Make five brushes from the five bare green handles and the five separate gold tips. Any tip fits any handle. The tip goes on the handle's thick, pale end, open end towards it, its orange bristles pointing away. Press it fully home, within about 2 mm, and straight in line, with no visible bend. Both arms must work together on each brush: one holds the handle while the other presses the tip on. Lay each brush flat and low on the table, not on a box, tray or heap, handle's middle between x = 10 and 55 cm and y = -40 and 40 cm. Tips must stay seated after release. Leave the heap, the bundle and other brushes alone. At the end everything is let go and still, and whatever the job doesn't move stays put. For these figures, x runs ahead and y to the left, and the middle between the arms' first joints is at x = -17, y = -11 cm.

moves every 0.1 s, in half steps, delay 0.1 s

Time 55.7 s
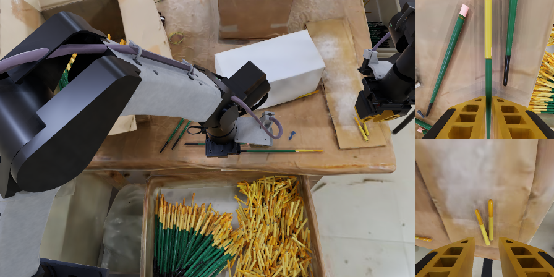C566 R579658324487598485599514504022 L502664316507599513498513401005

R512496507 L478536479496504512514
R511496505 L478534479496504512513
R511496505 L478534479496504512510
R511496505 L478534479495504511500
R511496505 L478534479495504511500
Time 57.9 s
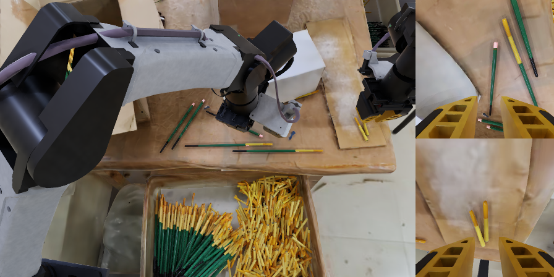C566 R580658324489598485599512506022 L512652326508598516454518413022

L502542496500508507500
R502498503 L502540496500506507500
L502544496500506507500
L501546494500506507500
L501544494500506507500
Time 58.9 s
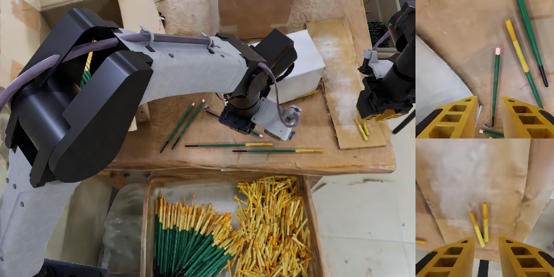C566 R580658325489598486599512506022 L513656327509598517453519414022

L493530490497502507500
L493530490497502507500
L493530490497502507500
L493530490497502507500
L493530490497502507500
L494526492496502505500
L496516493
L499506498
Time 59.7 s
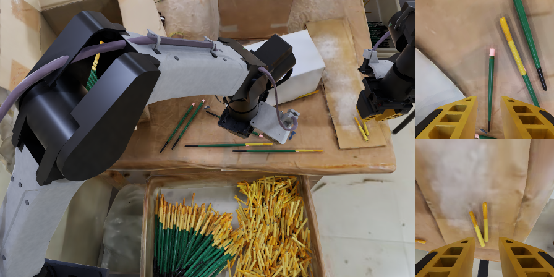C566 R580658325489598486599512506022 L512659326507599515453516413022

hold
hold
R503516491498500501500 L499516496
R506528481497498502500 L500526493
R506530477494498502500 L498528489
R502536474494498502500 L492536484497502507500
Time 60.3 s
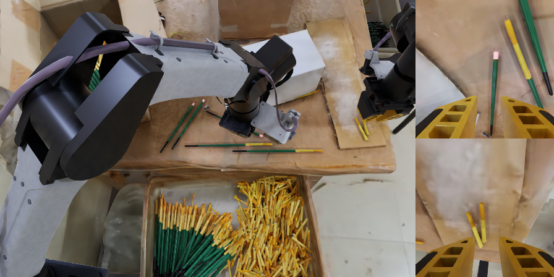C566 R581659325489598485599512505022 L514660327508598516453518414022

R498540475494498502500 L490540485497502507500
R495534479 L489538488497500507500
R496532476494498502500 L485532488496500505500
R496528476493498500500 L485526488496500505500
R496528473491498501500 L484524487496500505500
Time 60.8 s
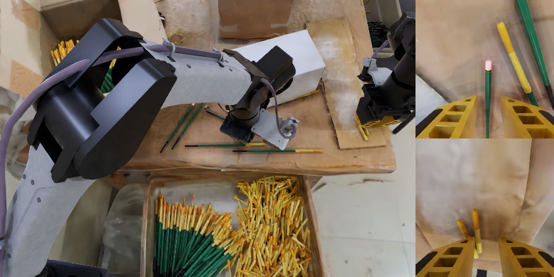C566 R582663324489598484599512505022 L513665325507599515452517414022

R495528472491498501500 L482528484496500508500
R494532470491498501500 L479530483496500508500
R495536467489498502500 L478534481494500509500
R495536467489498502500 L478534481494500509500
R495534467489498502500 L478534481494500509500
R495534467488498501478 L479534483494500509478
R495534467488498501478 L479534483494500509478
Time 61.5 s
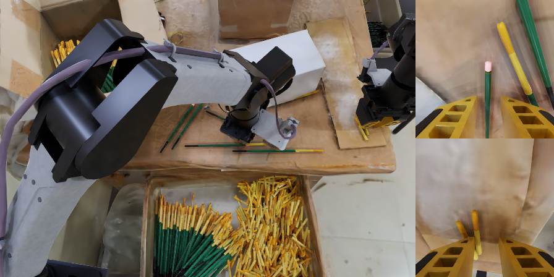C566 R582663323489598484599512506006 L513666325506599515452516414006

R493534468489498502494 L479532483496500508494
R493534468489498502500 L480532485496500508500
R493534468489498502500 L479532483496500508500
R493534468489498502500 L479532483496500508500
R493534468489498502497 L479532483496500508496
R493534468489498502497 L479532483495500506496
R491534470489498502497 L479532483493500507496
R493534468489498502497 L479532483494500509496
R493532468489498502497 L479532483494500509496
R493534468489498502497 L479532483493500507496
R493534468489498502497 L479532483493500507496
R493532468489498502497 L479532483494500509496
R485488481498506508497 L485486488498500504496
R477444491506514513497 L494442495502500499496
R465424495512524521497 L492404488495490496496
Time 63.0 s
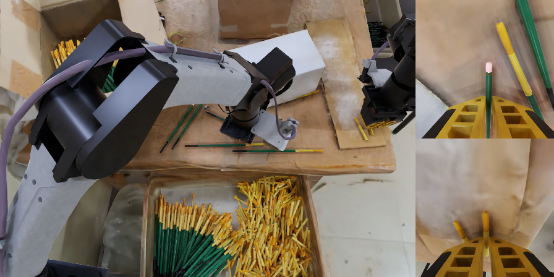C566 R582663322488598483599513504004 L513666325505599514452515414005

R455404509519534528497 L495368489491480494496
R448404516522540533497 L506358498489468488496
R445416515523542538497 L517366508488460482496
R438434506519544538497 L516392502483456482496
R435440501517542539497 L506410498481454486496
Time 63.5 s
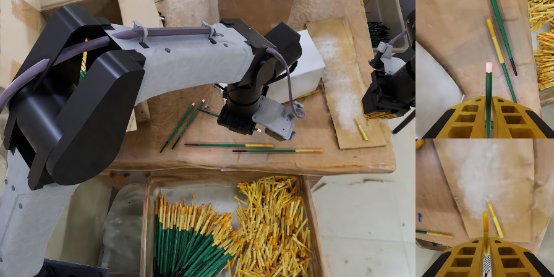C566 R576652324473596498596526488004 L511649321501600505462505408005

R430440500515542540497 L503426498478452489496
R424438498515542540497 L506434498478452489496
R421438498515540540497 L506442498478452489496
R419440495514540541497 L504454495474452491496
R414444491512538543497 L501464494473452492496
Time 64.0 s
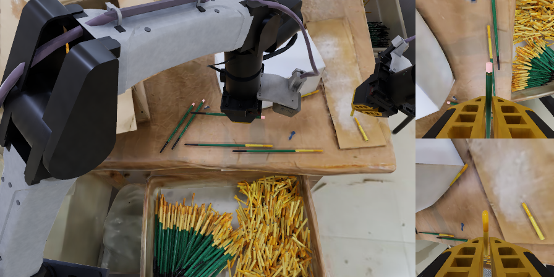C566 R567646327458588521583547468004 L510637319503600492487492401005

R412446487510538544497 L504474495471452493496
R409448484508538543497 L501482494471452496496
R410450481506538544497 L503486493471452496496
R411454483505538543497 L504488495472454495496
R413460482505538543497 L503492498469454494496
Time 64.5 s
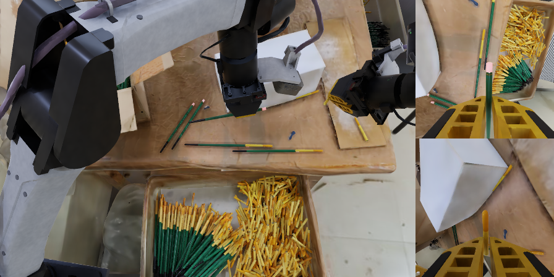C566 R553639330448573545561568460004 L511632318509597478512477403005

R413478479501540540497 L504500502469454494496
R421496476496538537497 L506508505471454496496
R443504476489532527497 L505508504476464497496
R458512480489528522497 L506514505481470496496
R465518485492524517497 L506518508483476497496
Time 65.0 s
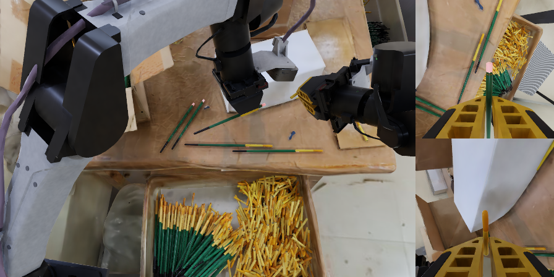C566 R537635331445557560536582456004 L511634318516593468533464413005

R464524483496520515497 L505520514485478496496
R474526476492514510497 L502514511488484496496
R481524476492512506497 L502512511491488497496
R485518481495510506497 L503508512495492496496
R483518482496506505497 L503510512495492496496
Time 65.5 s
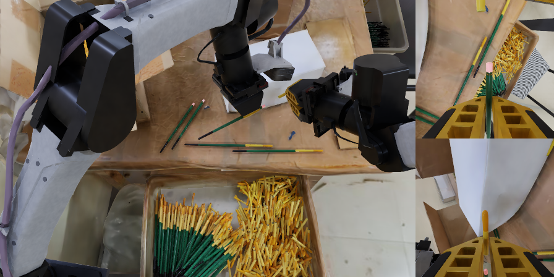C566 R532636332448553567525585453004 L513638320519591464540460418005

R484522480495504503497 L501512512495492496496
R489514483498502501497 L498508508496494498496
R489504488 L500502507499496498496
R492500488501500502497 L502500506
R490500490 L502498506
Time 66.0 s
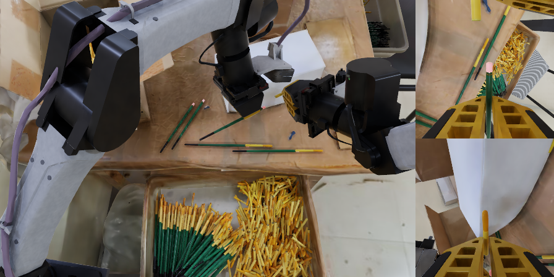C566 R531638332449552568522585452004 L513640320518591463540459418005

R491500487 L499498506
R491502487 L499498506
R491502487 L499498506
R491502487 L499500506
R491502487 L499500506
R491502487 L499498506
R492504484 L499498506
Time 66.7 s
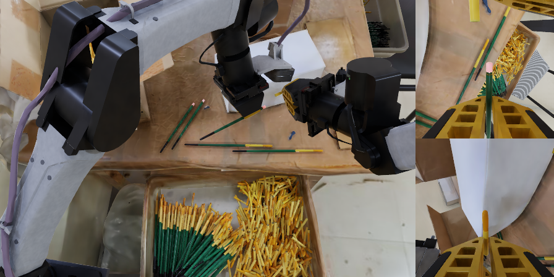C566 R531637332449551569522585453004 L513640320519591464540459418005

R495506486 L499498506
R499502491 L499500506
R499500496 L499500506
R499500496 L499498506
R499500496 L499498506
R499500496 L499498506
R499500496 L499500506
R499500496 L499500506
R499500496 L499498506
R499500496 L499498506
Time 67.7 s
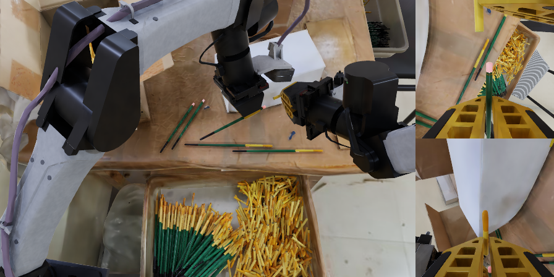C566 R530638331448552568522585452004 L513640320519591464540459418005

L499498506
L499498506
R498496501 L499498506
R498496501 L501498504
R500496500 L501498504
R501496502
R501496502
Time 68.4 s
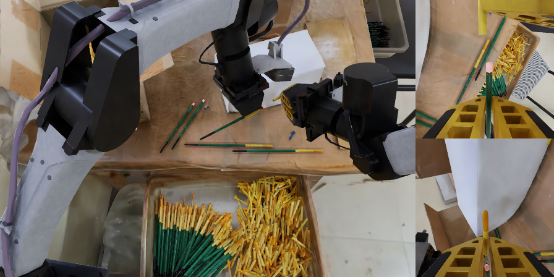C566 R530638330448552568522585452004 L513640320519591464541459418005

R499496503
R499496503
R499494503 L498502504
R501492504503500501497 L497502507
R501492504 L497502507502500499496
R499492506 L498500504
R501492504
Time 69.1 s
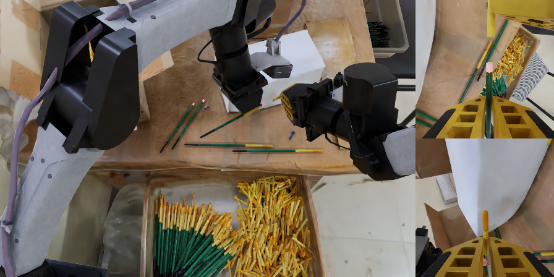C566 R530638330448552568522585452004 L513640322520591464541459419005

R501492504
R499492506
R501492504
R501492504
R501492504
R501492504
R499492506
R499492506
R501492504
R501492504
